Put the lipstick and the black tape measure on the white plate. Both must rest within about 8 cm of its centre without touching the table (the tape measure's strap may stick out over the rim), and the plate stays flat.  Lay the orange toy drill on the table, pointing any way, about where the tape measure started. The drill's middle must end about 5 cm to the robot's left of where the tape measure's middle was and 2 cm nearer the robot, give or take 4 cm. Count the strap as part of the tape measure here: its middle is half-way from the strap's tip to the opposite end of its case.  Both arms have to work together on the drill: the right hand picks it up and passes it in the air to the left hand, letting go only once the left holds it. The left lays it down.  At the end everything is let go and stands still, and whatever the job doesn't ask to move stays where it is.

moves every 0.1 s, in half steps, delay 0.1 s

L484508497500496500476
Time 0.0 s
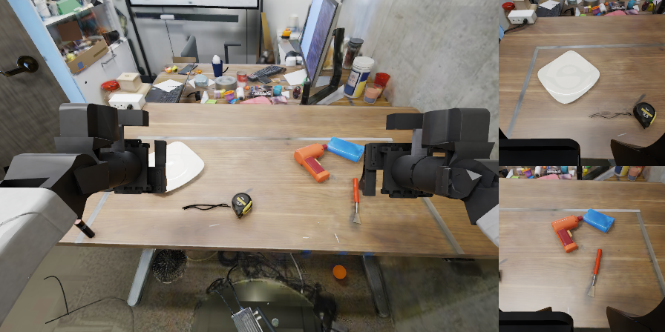C547 R568603332500566575600500500073 L443602334499566575600503498074

L469518492500492500476
L449534485497488499490
L435556475493486498509
L436570473489488498500
L441574473489490498500
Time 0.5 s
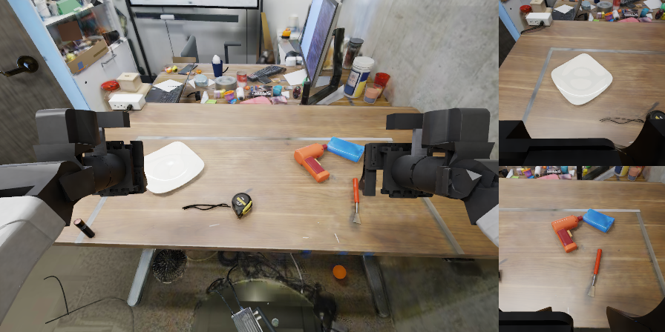C547 R568603332500566575600500500073 L433603333492563577600503508049

L441572473489490498500
L440570471490490497500
L440570471490490495500
L442572470490492495500
L443572472490492495500
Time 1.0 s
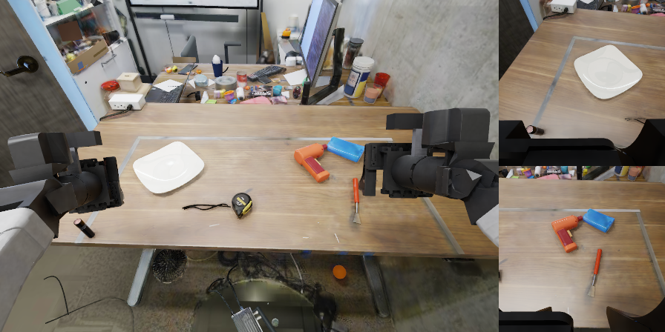C547 R568603332500566575600500500073 L418612330482564574598503521049

L443576472487492494500
L443582472486490492500
L443588472486490492500
L451588471486492490500
L460582474486494490500
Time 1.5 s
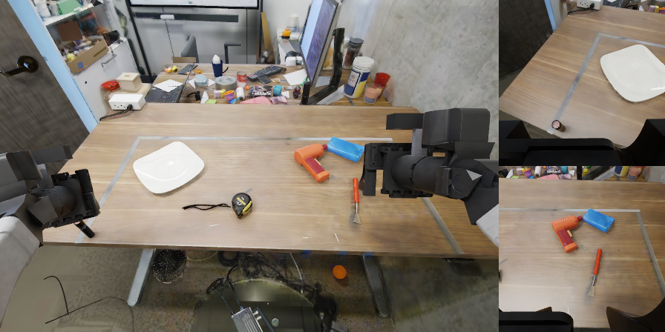C547 R568603332500566575600500500073 L402619326473564572594503534049

L468576478486496490500
L478570481488498492500
L484566480488500492500
L495560481488502490500
L498558484488502490500
